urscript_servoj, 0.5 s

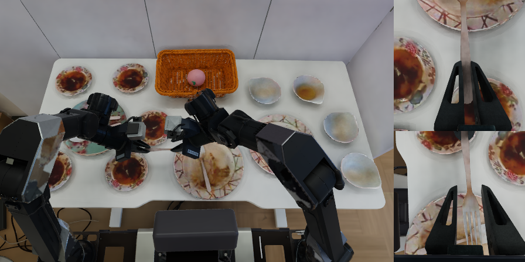R joints 44 126 -85 16 31 -33, 294 58 146, 3 69 -72, 100 -5 -1, 27. L joints -13 115 -60 23 -43 71, 294 149 116, 0 -68 -73, -100 0 0, 11. Camera 2 -2 856, 43 -1 -90, -1 -100 0
servoj([0.7622, 2.1991, -1.4867, 0.2741, 0.5330, -0.5809]) # right
rq_move(184) # right
servoj([-0.2352, 2.0086, -1.0430, 0.4086, -0.7462, 1.2442]) # left
rq_move(225) # left

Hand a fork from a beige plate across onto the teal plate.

servoj([0.9234, 2.0102, -1.0536, 0.0435, 0.0021, 0.0595]) # right
rq_move(181) # right
servoj([0.1283, 2.1341, -1.1144, 0.5602, -0.6727, 1.4457]) # left
rq_move(255) # left
